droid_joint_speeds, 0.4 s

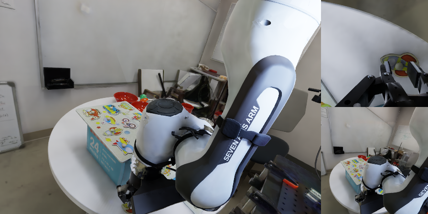R joints 35 49 -4 -125 -13 174 67, 435 260 25, 5 -5 -100, 37 93 -3, 31. Camera 254 499 485, 56 -72 -42, -69 -68 24

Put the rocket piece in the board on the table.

[0.01, 0.01, 0.00, -0.01, 0.04, 0.03, -0.03, 0.66]
